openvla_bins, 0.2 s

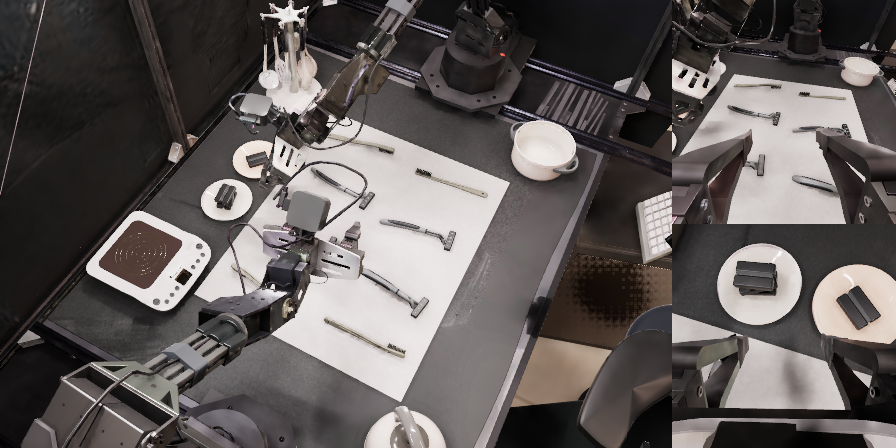R -127 -96 1176, -56 43 70, 19 -76 62, 56. L -1 -3 983, 37 -47 80, 93 26 -27, 56. Camera 989, 0 -56 -83

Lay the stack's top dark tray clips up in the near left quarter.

108 130 126 134 132 130 255 128 128 128 128 128 128 255
